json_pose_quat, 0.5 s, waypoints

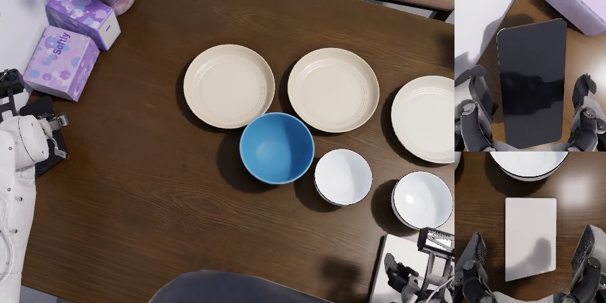R 336 -294 87, 63 0 -78, 0 -100 0, 105. L 389 490 49, 38 29 -88, 60 -80 0, 91. Camera 176 20 1027, 27 8 -96, 30 -96 0
{"right": {"position": [0.336, -0.294, 0.087], "rotation": [0.000, 0.943, 0.002, 0.333], "gripper": 0.105}, "left": {"position": [0.389, 0.490, 0.049], "rotation": [0.080, -0.919, -0.308, -0.235], "gripper": 0.091}}

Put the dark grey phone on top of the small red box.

{"left": {"position": [0.385, 0.487, 0.085], "rotation": [0.084, -0.916, -0.307, -0.243], "gripper": 0.092}}
